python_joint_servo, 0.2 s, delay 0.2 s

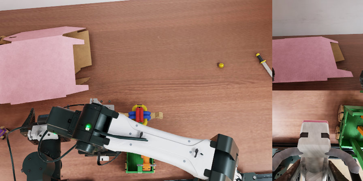R joints 68 113 113 -86 -4 72, 129 115 205, -5 7 -100, -6 -100 -7, 30. L joints 5 2 1 -5 2 4, 243 265 191, 99 6 -11, 5 -100 -7, 96. Camera 38 20 909, 33 -1 -94, -7 -100 -1
right.servo_j([1.185, 1.977, 1.964, -1.497, -0.065, 1.260])
right.gripper.move(0.030)
left.servo_j([0.089, 0.030, 0.024, -0.096, 0.031, 0.074])
left.gripper.move(0.096)

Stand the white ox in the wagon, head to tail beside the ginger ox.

right.servo_j([1.196, 1.926, 1.835, -1.463, -0.059, 1.287])
right.gripper.move(0.000)
